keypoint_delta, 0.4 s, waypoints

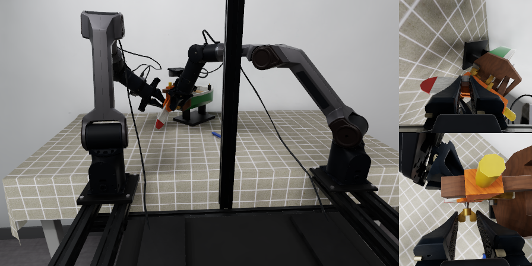R -88 268 949, -40 89 22, 57 5 82, 36. L -144 273 982, 66 66 35, 39 -70 60, 15. Camera 375, 0 37 93, 100 0 0

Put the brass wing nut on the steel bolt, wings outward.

R494500501519500530479496471 L500500500494510491506490509
